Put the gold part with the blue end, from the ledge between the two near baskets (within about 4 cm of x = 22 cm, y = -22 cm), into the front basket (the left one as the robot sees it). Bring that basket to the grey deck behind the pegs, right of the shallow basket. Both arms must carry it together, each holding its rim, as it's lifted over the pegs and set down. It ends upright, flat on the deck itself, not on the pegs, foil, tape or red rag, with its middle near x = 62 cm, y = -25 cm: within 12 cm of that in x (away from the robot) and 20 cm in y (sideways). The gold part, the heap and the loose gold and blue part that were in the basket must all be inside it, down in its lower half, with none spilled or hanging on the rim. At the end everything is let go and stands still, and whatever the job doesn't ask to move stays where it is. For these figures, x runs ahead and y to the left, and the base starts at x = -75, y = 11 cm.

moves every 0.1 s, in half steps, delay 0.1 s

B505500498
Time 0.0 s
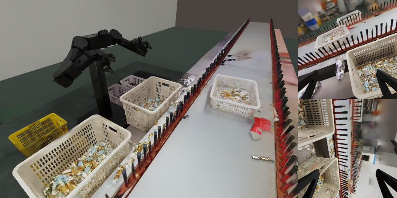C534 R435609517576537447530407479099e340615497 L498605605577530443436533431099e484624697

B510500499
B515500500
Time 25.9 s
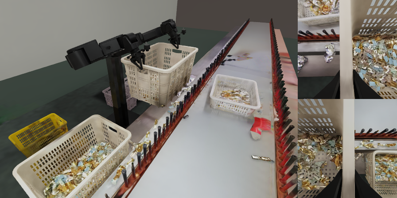C534 R492587458541587474446500416018e401561454 L561587565542587473444501417019e548551647

R502458496493500490490 L507460500492500491490 B520495500
R502458496492500488490 L507460500491500489490 B520495500
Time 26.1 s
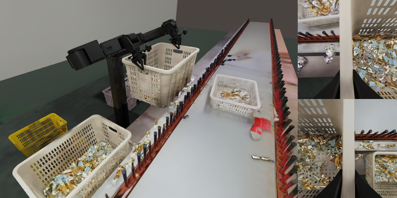C534 R494587457541587474446500416018e403561452 L563587563541587474444501417019e550551646

R502458496492500488490 L507460500491498489490 B519495500
R502458496493500490490 L506460498491498489490 B519495500
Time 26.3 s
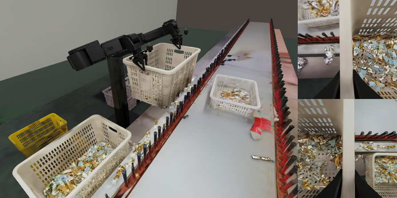C534 R495587455541587474446500416018e405561450 L564587561542587473444501417019e552550644

R502460496493500490490 L506462498493500490490 B519495500
R502466496494500492490 L504468499494500492490 B519495500
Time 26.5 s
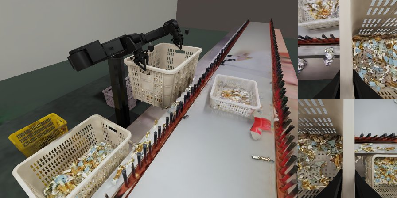C534 R497585453542586473446500416018e406560448 L566585559543586473444501417019e553550642

R502480496497500495490 L506480501495498496490 B520495500
R501486497 L506486501 B520495500
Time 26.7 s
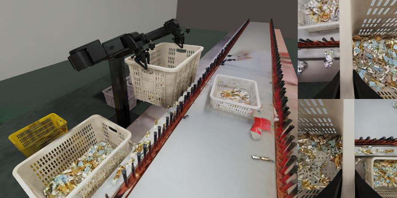C534 R499584451544586472446500416018e408560447 L568584557544585472444501417019e555549641

R501486497 L506486501 B520495500
R501486497 L506486501 B520495500
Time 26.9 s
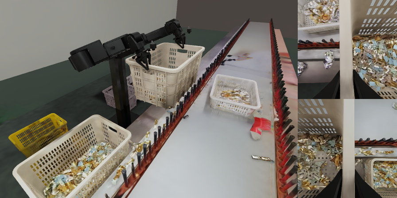C534 R501584449544586472446500416018e409560445 L570584556544585472444501417019e556549639

R501486497 L506486501 B520495500
R501486497 L506486501 B519495500
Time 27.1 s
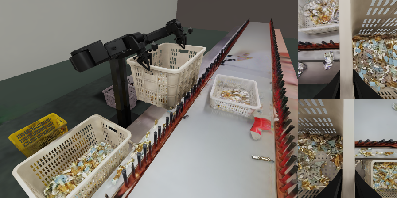C534 R502584448544586472446500416018e411560443 L572584554544585472444501417019e558549637

R501486497 L506486501 B519495500
R501486497 L506486501 B519495500
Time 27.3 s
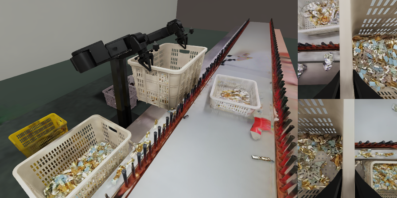C534 R504584446544586472446500416018e413560442 L573584552544585472444501417019e560549636

R501486497 L506486501 B519495500
R501486497 L506486501 B520495500
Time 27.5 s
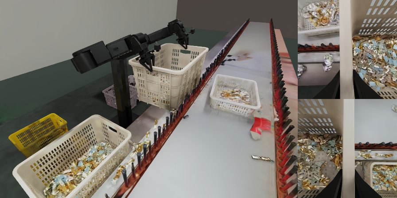C534 R506584444544586472446500416018e414560440 L575584550544585472444501417019e561549634

R501486497 L506486501 B520495500
R502486499 L506486501 B520495500
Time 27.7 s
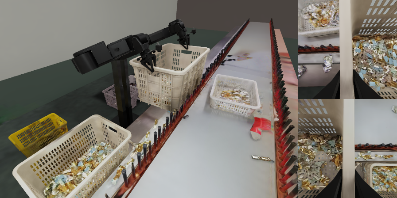C534 R507584443544586472446500416018e416560438 L577584549544585472444501417019e563549632

R501486497 L506486501 B520495500
R501486497 L504486502 B520495500
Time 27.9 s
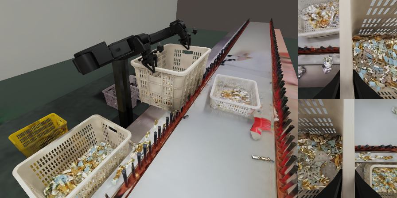C534 R509584441544586472446500416018e418560437 L578584547544585472444501417019e565549631

R502486499 L506486501 B520495500
R501486497 L506486501 B519495500
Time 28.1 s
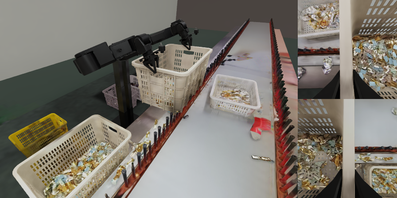C534 R511584439544586472446500416018e420560435 L580584545544585472444501417019e567549629

R501486497 L506486501 B519495500
R502486499 L506488501 B519495500
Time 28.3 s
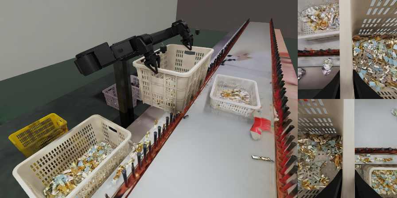C534 R513584437544585472446500416018e422560433 L582584543544585472444501417019e569549627

R502488499 L504488502 B519495500
R502488499 L506488501 B520495500
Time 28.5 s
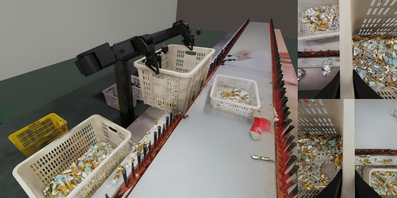C534 R514584436544585472446500416018e423560431 L584584542544585472444501417019e570549625

R502488499 L506488501 B520495500
R502490499 L504488502 B520495500
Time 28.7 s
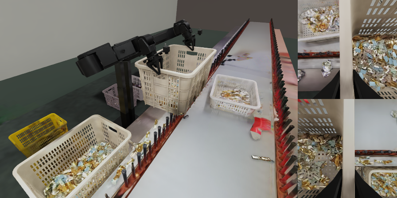C534 R516583434544585472446500416018e425560430 L585583540544585471444501417019e572549624

R502492499 L504490502 B520495500
R502494499 L504490502 B520495500
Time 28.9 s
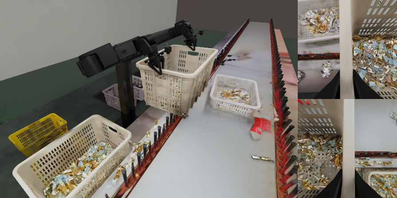C534 R518583432544585471446500416018e426560428 L587583538544585471444501417019e574549622

R502494499 L504490502 B520495500
R502494499 L504490502 B519495500
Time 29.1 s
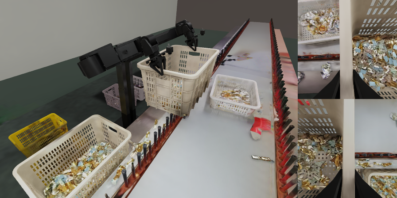C534 R520583430544585471446500416018e428560426 L589583536544585471444501417019e575549620

R502494499 L504490502 B519495500
R502494499 L504490502 B519495500
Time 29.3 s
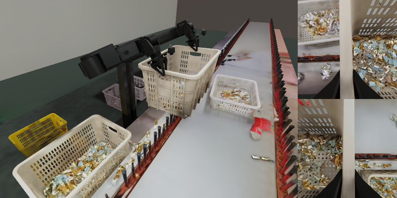C534 R522583428544585471446500416018e430560424 L591583534544585471444501417019e577549618

R502494499 L504490502 B520495500
R502494499 L504492502 B520495500
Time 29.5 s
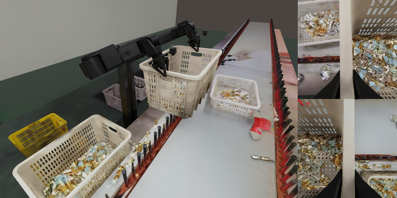C534 R523583427544585471446500416018e432560423 L592583533544585471444501417019e579549617

R502494499 L504490502 B520495500
R502494499 L504490502 B520495500
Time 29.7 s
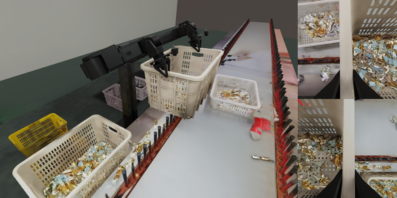C534 R525583425544585471446500416018e433560421 L594583531544585471444501417019e580549615

R502494499 L504492502 B520495500
R502494499 L504492502 B519495500
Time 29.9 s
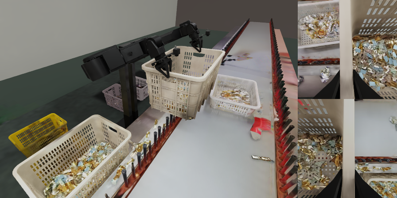C534 R526583423544585471446500416018e435560419 L596583529544585471444501417019e582549613

R502494499 L504490502 B519495500
R502494499 L504490502 B519495500
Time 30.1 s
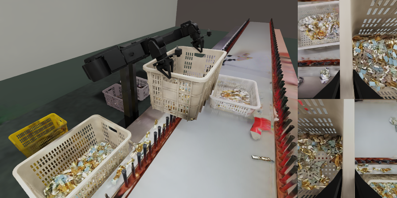C534 R528583422544585471446500416018e437560417 L597583528544585471444501417019e584549611

R502494499 L504492502 B520495500
R502494499 L504492502 B515496500
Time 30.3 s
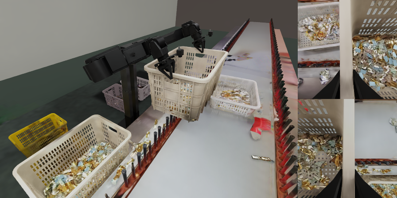C534 R530583420544585471446500416018e438560416 L599583526544585471444501417019e586549610

R502494499 L504490502 B510497500
R502494499 L504490502 B506498500
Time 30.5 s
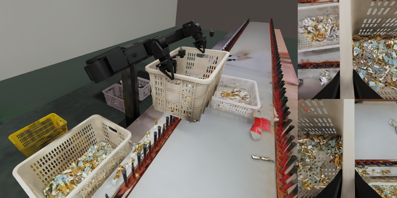C534 R532583418544585471446500416018e440560414 L601583524544585471444501417019e587549608

R502494499 L504492502
R502494499 L504492502
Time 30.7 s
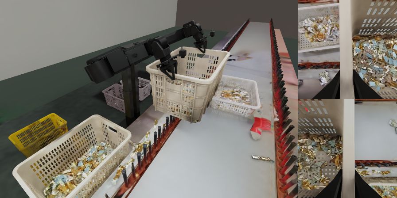C534 R532583418544585471446500416018e440560414 L601583524544585471444501417019e588549608

R502494499 L504492502
R502494499 L504492502
R503494493 L505492497
R505494489 L507490493
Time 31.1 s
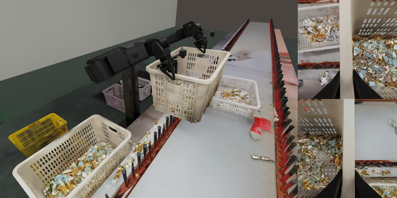C534 R532583418544585471446500416018e441560414 L601583524544585471444501417019e588549608

R514496460 L518492462
R523498430e496486505 L527494432e503474440
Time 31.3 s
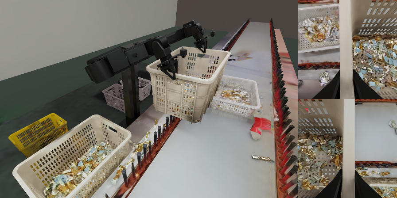C534 R533582416545584471447499415018e441559414 L602583523544585471445500417019e588549606

R532506392504506499490e505486504 L540498394e508472403
R532504375504508502490 L542498379
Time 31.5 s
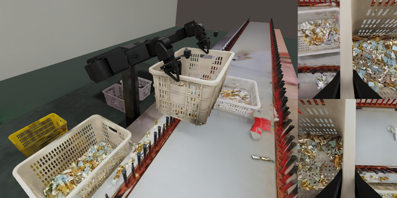C534 R537582409546584471448499414019e441559414 L605582515545584470445499416018e588547600

R542498364503508498490 L548496367
R547506361504508499490 L551506370
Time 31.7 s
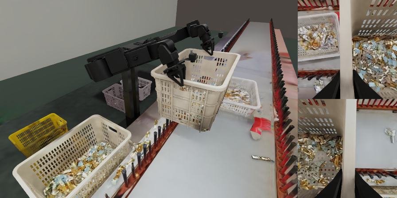C534 R540581396546584471448499414019e443558414 L609581502545584470444500417019e589545589

R546514364504508502490 L550512373
R544514365504508499490 L550512373e484502376
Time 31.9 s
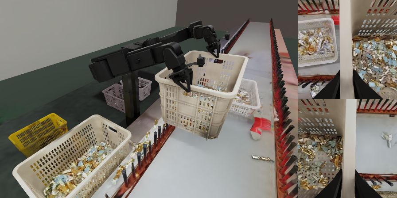C534 R544581384546584471448499414019e448558414 L614581489545584470444500417019e589545576

R542526371504508499490 L547524380e480510379
R539542378504508499490e595500506 L543534387
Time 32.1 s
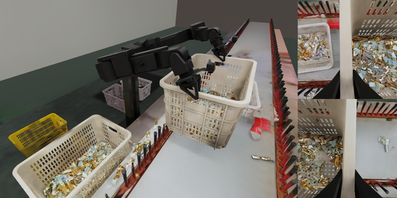C534 R549581371547584471448499414019e455557414 L619582477545584469444500417019e588546564

R537564389506508501490 L541560398
R531578395504510502490 L536572406
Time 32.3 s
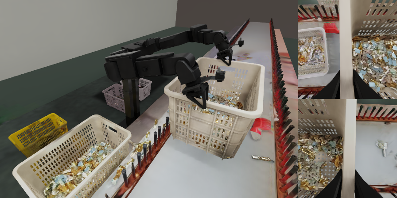C534 R553585359547583471448499414019e464558414 L623586465545584469444500417019e586549553

R523594420504508502490 L528588426
R516602437504508502490 L520594443
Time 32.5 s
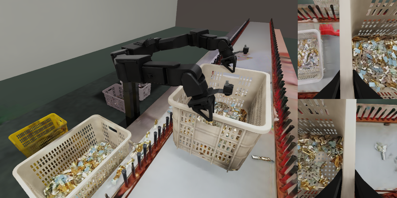C534 R557592350547583471448499415018e475560415 L626593456545584469444500417019e584554544

R506608462504506502490 L509602467
R503614476504508499490 L507604481
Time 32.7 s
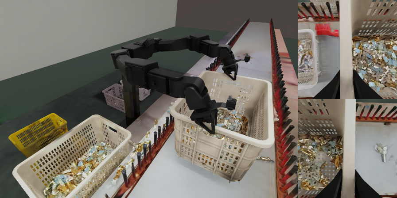C534 R559602345546584470447499415018e483564417 L628603451545584470445499417019e583561538

R500610493 L502600492
R495604496 L497596495e513570494
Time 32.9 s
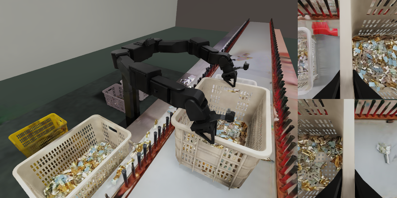C534 R560612344546584470446499416018e486569416 L629614450545584470445500417019e584567536

R494592499 L495582496e511564498
R493582500 L491578497
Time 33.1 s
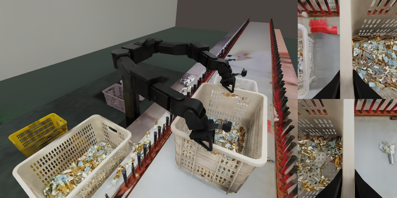C534 R560622343546584470446500416018e487574416 L629623450545584470445500417019e585574535

R493566500 L491560497
R493554500 L493544497
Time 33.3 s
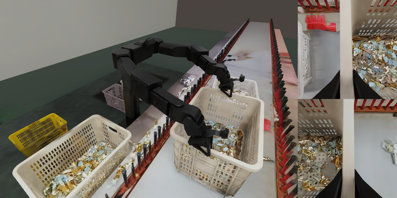C534 R560630343546584470446500416018e487578415 L629631450545584470445500416019e586579535

R494538499 L495528496
R496532498 L495526496
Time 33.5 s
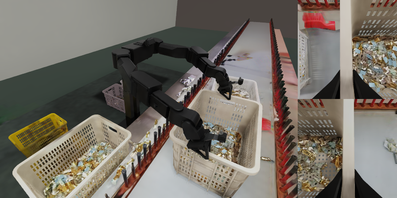C534 R560633343546584470446500416018e487580415 L629634450545584470445499417019e586582535

R496530501 L494526499
R496526501 L494526502
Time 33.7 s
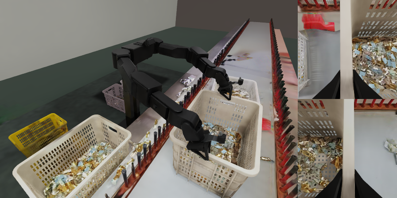C534 R560634343547583470446500416018e488580415 L629634449545583469444499417018e586582535

R498522504 L493524504
R497520502 L492524503
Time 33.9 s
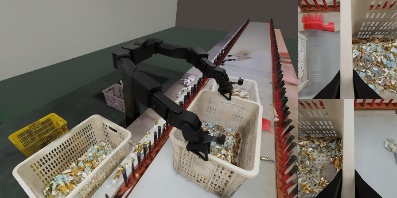C534 R559635343547583470446500416018e488581415 L629635449546583468444499417018e586582535

R498518504 L492524503
R498518504 L492524503
R498518504 L494520502
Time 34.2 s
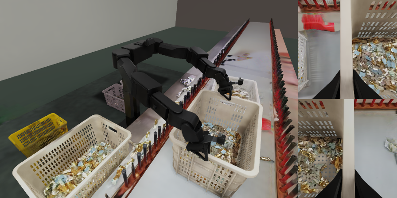C534 R559635343546583470446501416018e488581415 L629635449546583468444499417018e586583535

R498516504 L494518502
R498512504 L494514502
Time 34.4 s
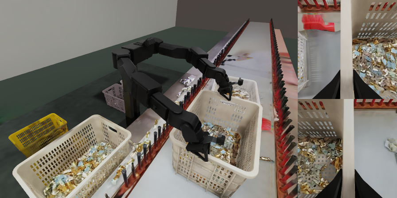C534 R559636343546583470445501416018e488581415 L629635449546583469445499417018e586583535

R499508503 L494512502
R499508503 L494510502
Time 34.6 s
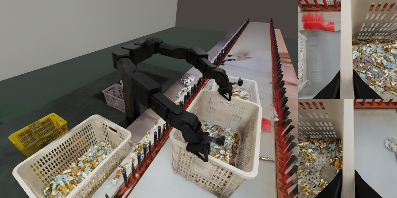C534 R559636343546583470445501416018e488581415 L629635449546583469445499417018e586583534

R499508503 L494510502
R498508501 L496510501
R499508503 L496510501
R497504499e493508497 L496510501
R498504501499500503534 L496510501503502501535
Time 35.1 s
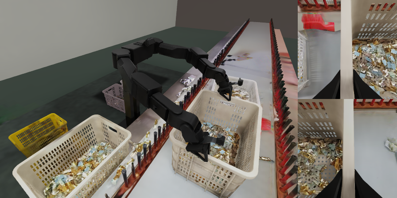C534 R559636343546584470445500416018e488582415 L629635449546583469445499417018e586583534

R501502502502500499534e504496502 L497510502503502501535
R499504503501498502528e506496501 L496506501500502500529
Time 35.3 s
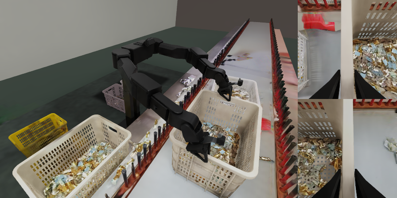C534 R560637343547583471445501416034e488582415 L629637449546584470445500417033e586583534

R491502497497500507508 L497490495497502499509
R504492499 L498482494
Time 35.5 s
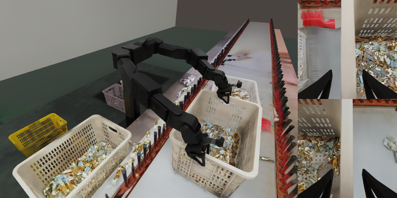C534 R559637342545584470444500417051e488582415 L629639450545584471445501417052e586585534

R506500506 L499486496
L499488496
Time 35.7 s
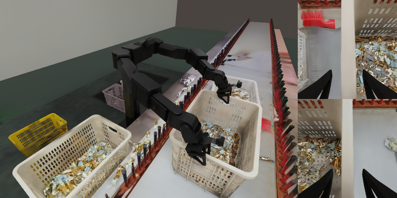C534 R559637343546584470445500417051e488582415 L629639450545584471445501417052e586584534

R498496501 L499484498
R499492503 L499480498
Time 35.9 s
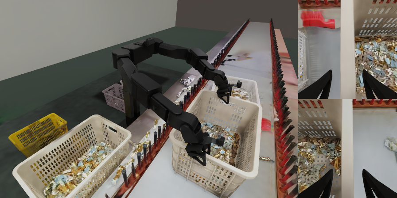C534 R559637343546584470445500417051e488582415 L628639450545584471444501417052e586584534

R497470507 L496460501
R490444507 L492444506
